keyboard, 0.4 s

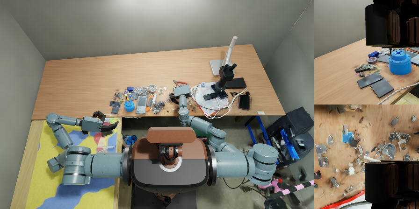R 153 1226 750, 20 95 -26, -43 -15 -89, 97, tips -76 -58 118, -106 -173 114, -78 -179 112, -14 -82 62, 5 -92 53. L -387 1127 548, -3 35 94, 100 1 3, 147, tips -81 47 121, -118 210 87, -92 222 82, -12 82 61, 8 92 53. Camera 1255, -1 87 50, 100 2 0

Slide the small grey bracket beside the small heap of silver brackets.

R> a15 f1 s10 e1 index -1 -2 -1
